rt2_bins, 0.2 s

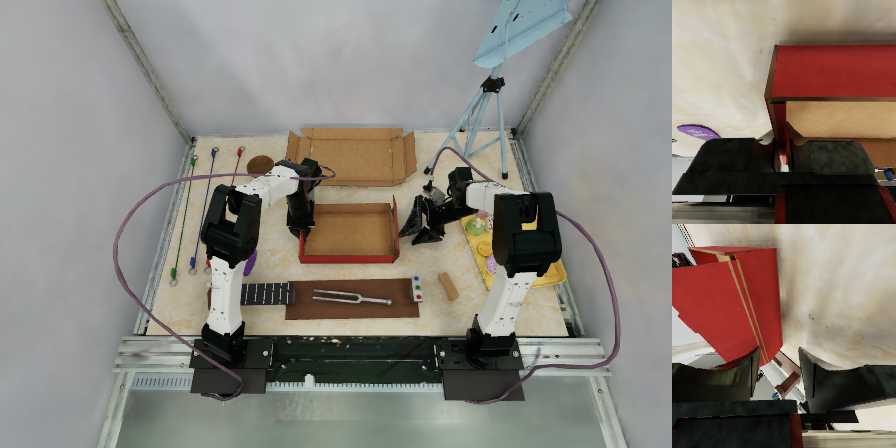R 315 -163 51, 6 73 -68, -7 -67 -73, 58. L 328 145 18, -6 0 -100, -2 -100 1, 8. Camera -162 0 960, 50 4 -87, 1 -100 -4

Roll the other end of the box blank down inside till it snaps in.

0 128 128 128 127 128 128 87 128 128 128 128 128 128 255
